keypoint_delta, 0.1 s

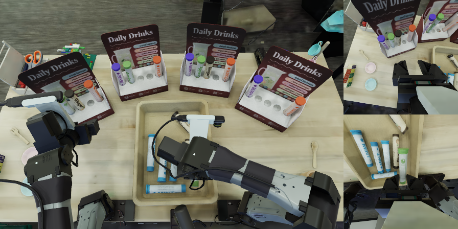R 67 743 124, 7 100 6, 100 -7 -6, 27. L -317 659 281, -10 71 70, 99 0 14, 49. Camera 844, -1 90 43, 100 2 0

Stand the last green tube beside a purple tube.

R534470511515499497482502496 L500500500505500500496500499
